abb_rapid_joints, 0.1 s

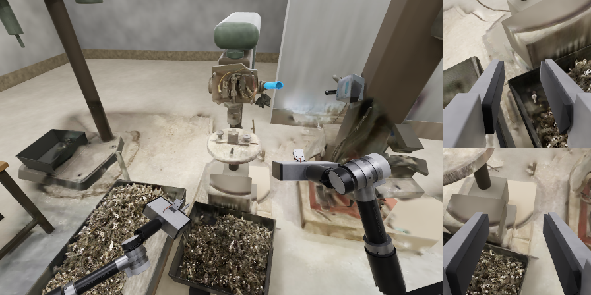R joints 133 -83 -110 -111 4 98 21, 654 -224 571, 80 1 -60, 1 -100 0, 32. L joints -99 -75 145 -95 30 39 -36, 688 149 334, 81 -35 -46, -51 -82 -27, 22. Torso joints 76. Base. Camera 140 0 1038, 80 0 -60, 0 -100 0
T_ROB_R: MoveAbsJ [133.1,-82.9,-109.8,-110.8,3.7,98.4,21.1], vmax, fine, tool0;
T_ROB_R: g_MoveTo 32.4;
T_ROB_L: MoveAbsJ [-99.0,-74.5,144.7,-95.2,29.6,38.5,-36.4], vmax, fine, tool0;
T_ROB_L: g_MoveTo 22.4;
Set_torso [76.0];
Set_base [0.0,0.0,0.0];

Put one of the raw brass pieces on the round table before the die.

T_ROB_R: g_MoveTo 32.2;
T_ROB_L: MoveAbsJ [-99.5,-67.9,144.8,-104.2,17.7,48.1,-36.6], vmax, fine, tool0;
T_ROB_L: g_MoveTo 22.1;
